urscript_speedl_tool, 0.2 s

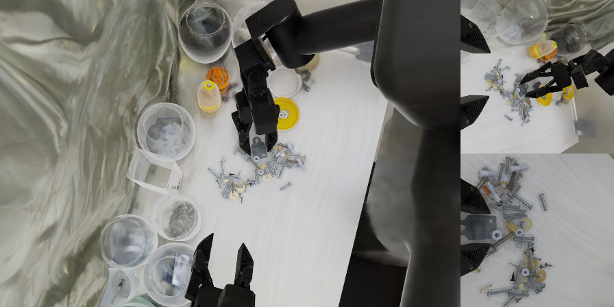R 68 1032 237, 9 86 -50, -98 0 -19, 40. L -9 832 3, 10 63 77, 94 20 -29, 56. Camera 1049, 0 98 21, 100 0 0

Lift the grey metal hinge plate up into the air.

speedl(in_tool([-0.001, -0.003, 0.000, 0.02, -0.01, -0.02]), a=5) # right
rq_move(156) # right
speedl(in_tool([0.000, 0.000, 0.000, 0.00, 0.00, 0.00]), a=5) # left
rq_move(117) # left
